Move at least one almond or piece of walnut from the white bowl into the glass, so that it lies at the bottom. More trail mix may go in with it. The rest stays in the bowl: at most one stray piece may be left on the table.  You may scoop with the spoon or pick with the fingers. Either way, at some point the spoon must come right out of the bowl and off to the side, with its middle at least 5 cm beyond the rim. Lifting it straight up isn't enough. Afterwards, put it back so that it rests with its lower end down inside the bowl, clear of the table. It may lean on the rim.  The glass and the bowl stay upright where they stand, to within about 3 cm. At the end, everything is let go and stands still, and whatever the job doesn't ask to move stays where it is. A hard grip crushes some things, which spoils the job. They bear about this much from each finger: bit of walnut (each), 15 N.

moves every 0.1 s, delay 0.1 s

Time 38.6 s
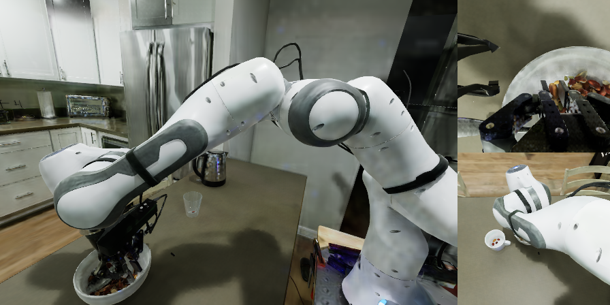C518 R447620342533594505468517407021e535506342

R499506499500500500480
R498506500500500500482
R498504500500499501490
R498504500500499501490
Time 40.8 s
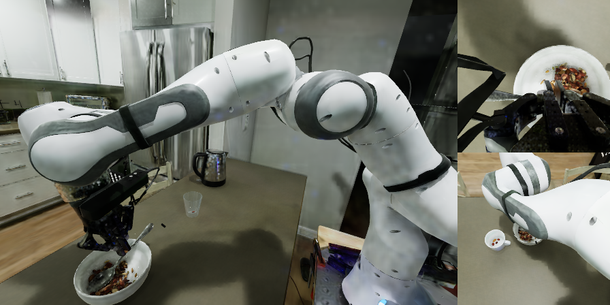C518 R443599341532595505467516407011e537503341

R501493501
R501496501
R501499501
hold
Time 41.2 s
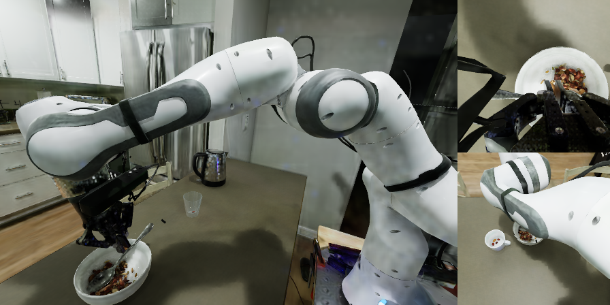C518 R443597341532595505468516407011e538502341

R501501501
R501501502
R501501502
R501501502
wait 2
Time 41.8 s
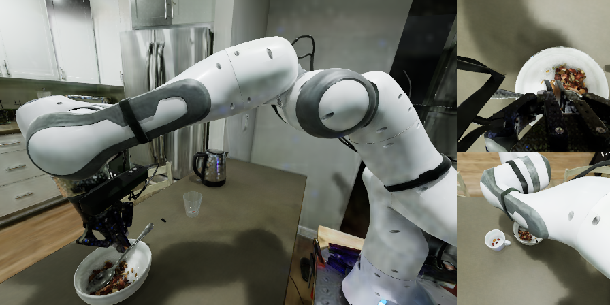C518 R443597342532595505468516407011e538502341

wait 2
R506500514500500501490
R511499528499499503490
R514498538499498505490
R516496544498498507490
